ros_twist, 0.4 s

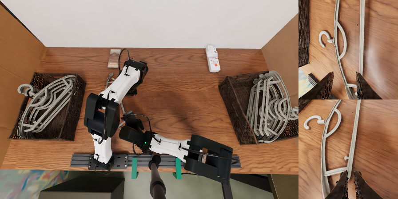R 209 154 65, 61 47 -63, 51 -85 -14, 6. L 343 193 118, -6 54 -84, 25 -80 -54, 31. Camera 61 31 791, 36 1 -93, 1 -100 -1

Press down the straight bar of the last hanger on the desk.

right_twist: {linear: {x: -0.001, y: 0.002, z: 0.001}, angular: {x: 0.00, y: 0.00, z: 0.00}}
right_gripper: {position: 0.007}
left_twist: {linear: {x: -0.001, y: -0.001, z: 0.000}, angular: {x: 0.00, y: 0.00, z: 0.00}}
left_gripper: {position: 0.032}
